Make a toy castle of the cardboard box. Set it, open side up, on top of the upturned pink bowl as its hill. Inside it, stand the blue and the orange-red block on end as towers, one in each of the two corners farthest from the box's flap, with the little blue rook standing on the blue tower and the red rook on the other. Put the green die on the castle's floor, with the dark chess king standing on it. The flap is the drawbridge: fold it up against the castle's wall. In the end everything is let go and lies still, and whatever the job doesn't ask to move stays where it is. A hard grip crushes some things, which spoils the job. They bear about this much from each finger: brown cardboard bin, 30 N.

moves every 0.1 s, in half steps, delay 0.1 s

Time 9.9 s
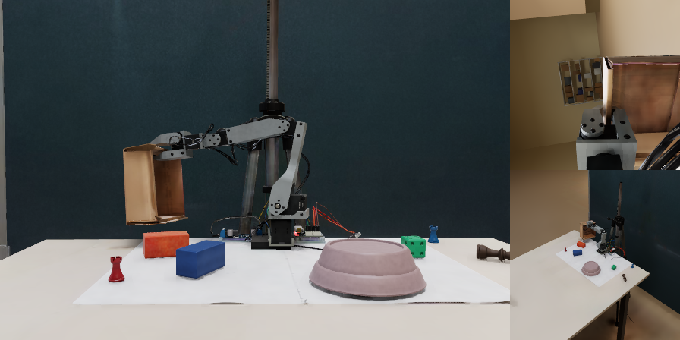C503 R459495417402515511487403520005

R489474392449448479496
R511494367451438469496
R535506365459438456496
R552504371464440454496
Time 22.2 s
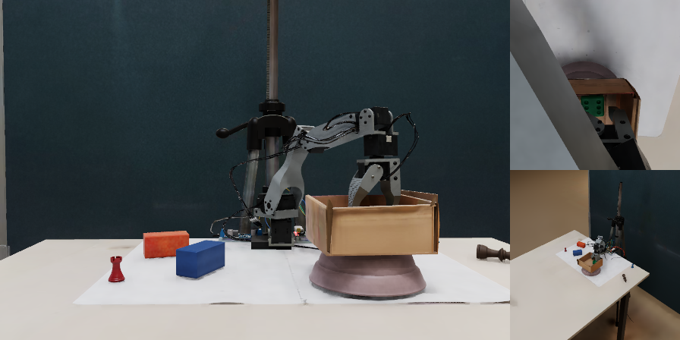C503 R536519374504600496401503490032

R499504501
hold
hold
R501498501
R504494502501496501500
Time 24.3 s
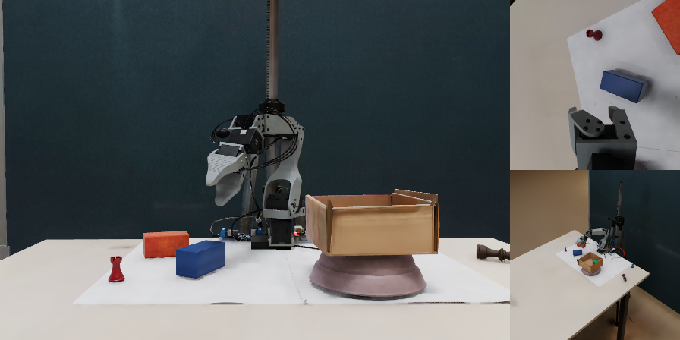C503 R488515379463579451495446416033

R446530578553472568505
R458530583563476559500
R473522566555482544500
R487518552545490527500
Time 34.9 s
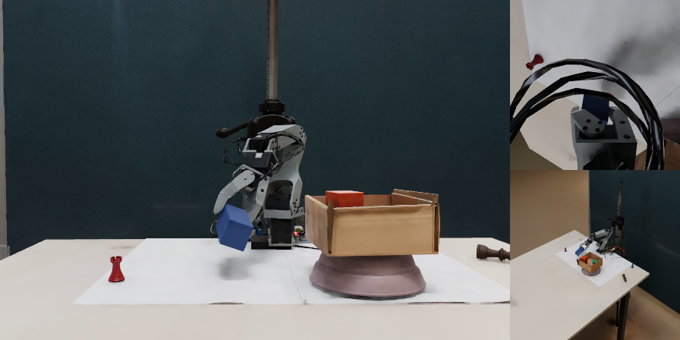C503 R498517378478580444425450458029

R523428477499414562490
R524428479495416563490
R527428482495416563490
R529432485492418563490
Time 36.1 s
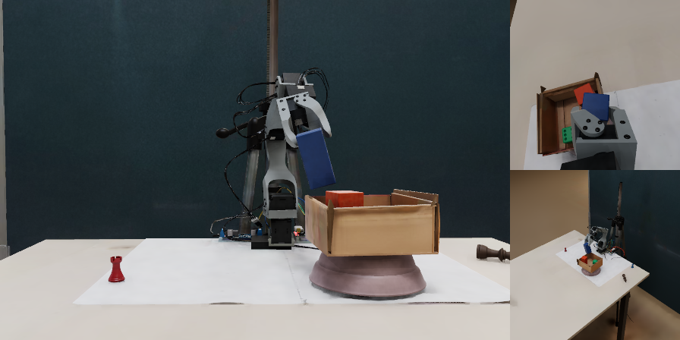C503 R522497372517567428598486511029

R532486506477448528490
R517486504485474513490
R506488500490494501490
R501486501490498498490
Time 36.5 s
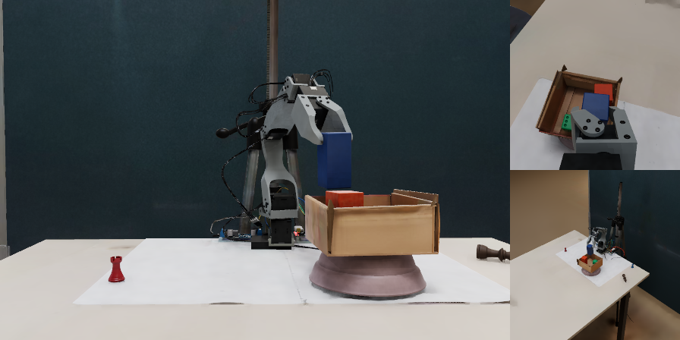C503 R526497373524565428595500532029

R501486501490498498490
R503486500490498498490
R503486500490498498490
R500488500493500498490
R500492500493500498490
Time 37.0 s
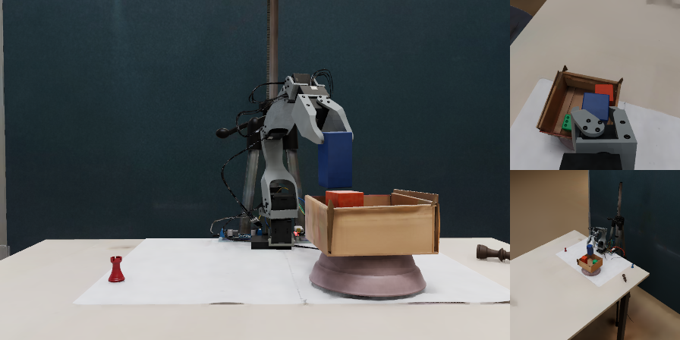C503 R526496373525564428594500533029

R500496500
hold
hold
hold
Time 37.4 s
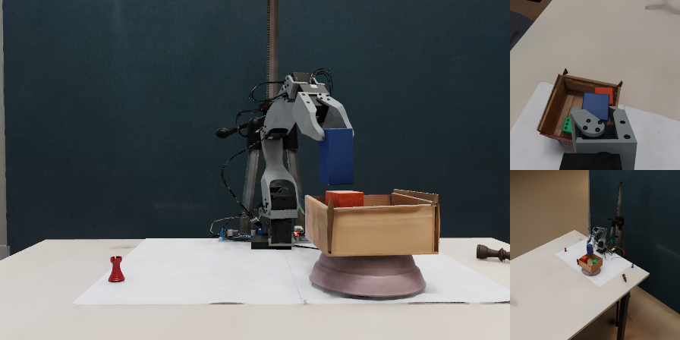C503 R526496373526563426594500533029

hold
hold
hold
R496510501500500503490
R494522502499498508490
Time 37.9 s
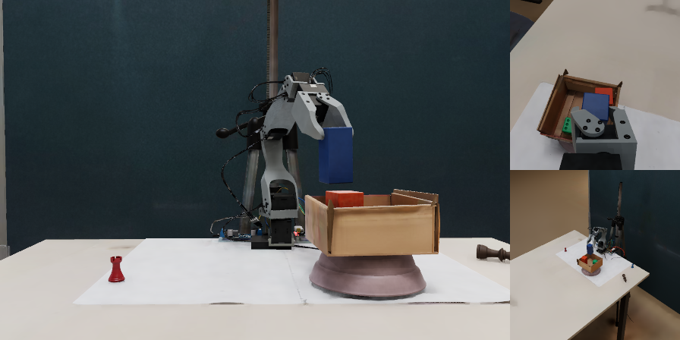C503 R526495373527559424594502534029

R494550502505500506490
R496570501507502502490
R494568505508504501490
R493558507507506499490
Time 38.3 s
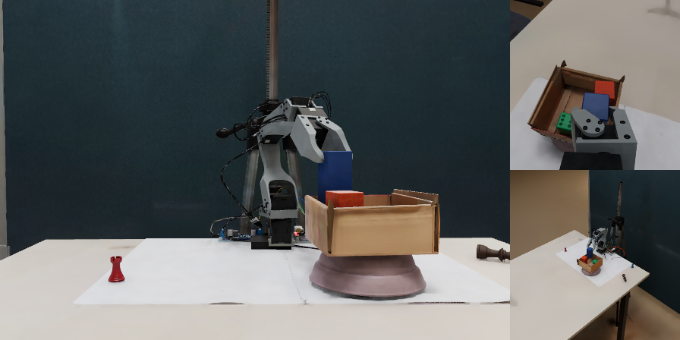C503 R526505373526560424593504535029

R493538504506504500490
R494524502507504502490
R496510501504504499514
R497508503504504499510
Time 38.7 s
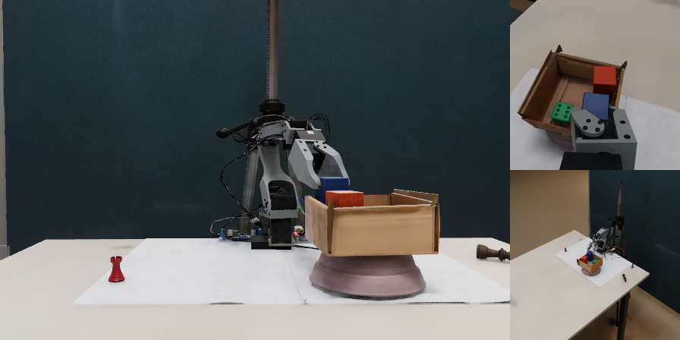C503 R525510373525560424594504534029

R497508503503502500508
R497510503506502500500
R497512503508502501500
R497512503510502502500
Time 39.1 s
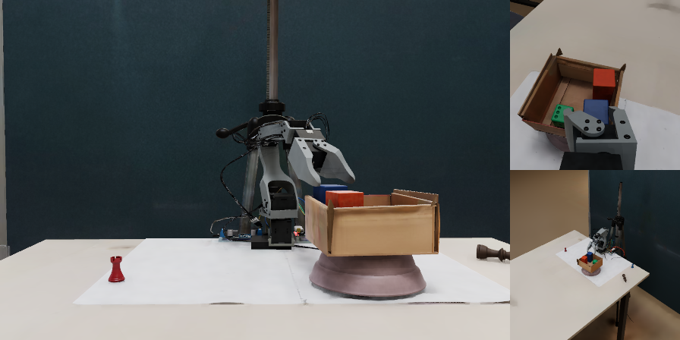C503 R525509373525558422594504534038

R499510501507502502500
R499508501
R499506501
hold
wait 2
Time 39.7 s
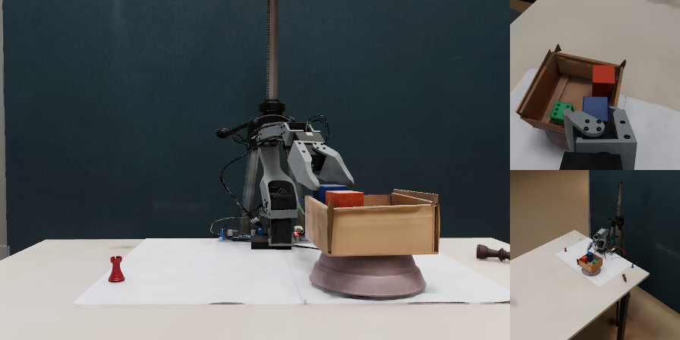C503 R525510373525559423594504534038

R503500500500498500500
R506502498
R501478507
R495452518
R524452503498486494500
R553472485501474492500
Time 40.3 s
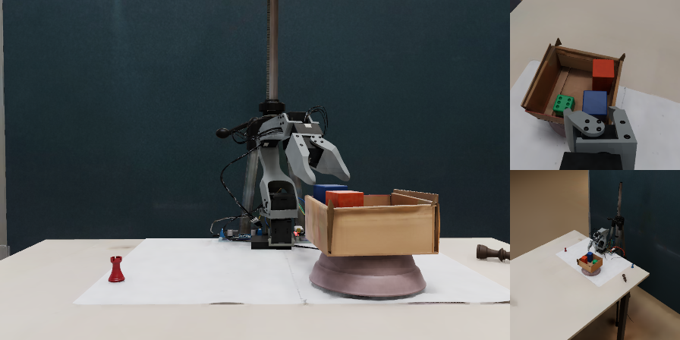C503 R526506375527563427593502537038

R590486487515460492500
R618480494516452491500
R623496512516452494494
R617516527516458494494
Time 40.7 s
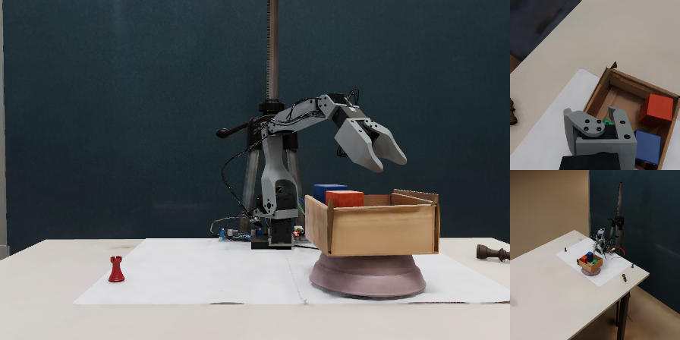C503 R548505375550570449577491563037

R604542542517464495494
R595558550516468497500
R588566561517470501500
R585568569517472504500
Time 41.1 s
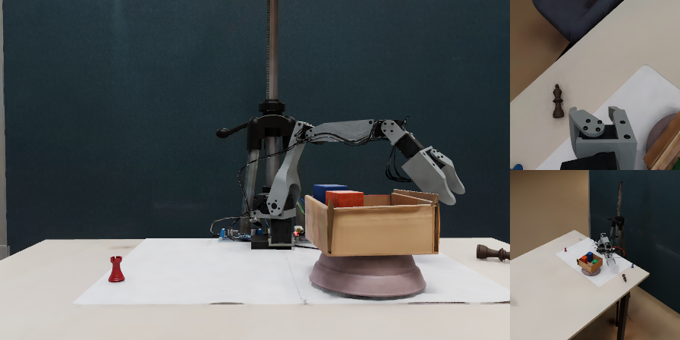C503 R568518385558577473561481577031

R563552562513478502500
R545538551508484503500
R524514527503490497500
R511500509499496496500
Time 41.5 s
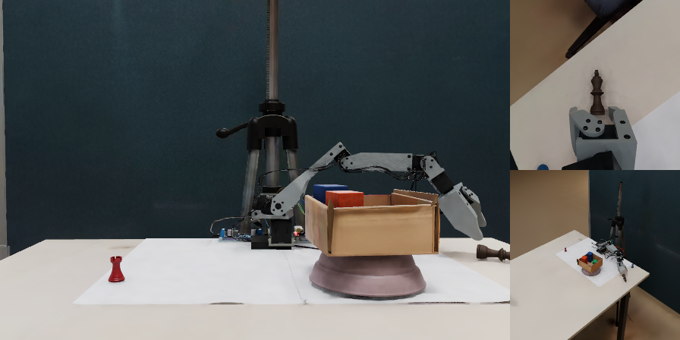C503 R577527395557581486553477582031

R504494502
R504494502
R504492502
R504492502
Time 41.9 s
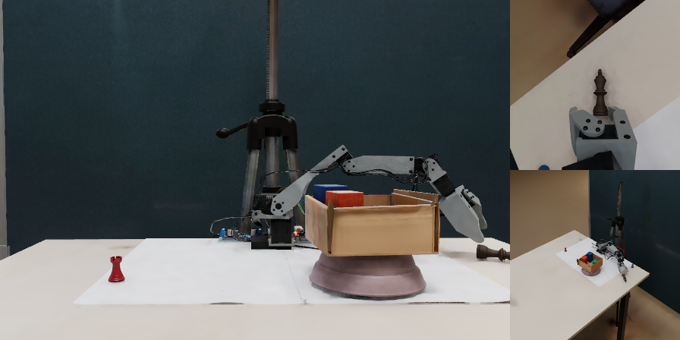C503 R578527395557581486553477582031

R501494501
R501498501
hold
R500514503500498503500
R498528504500498506500
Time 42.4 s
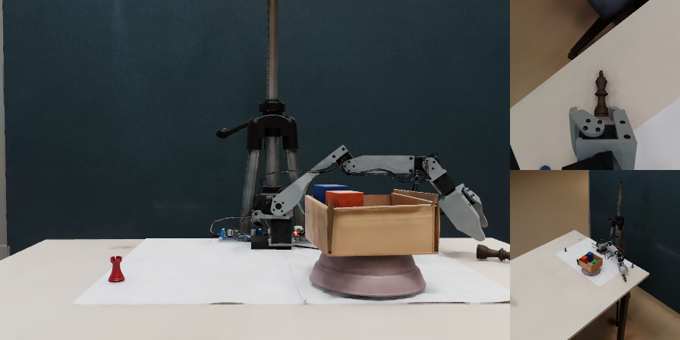C503 R578526395559580486552476582031

R496534501502498511500
R493534501503500516500
R496524501501500510500
R497516500
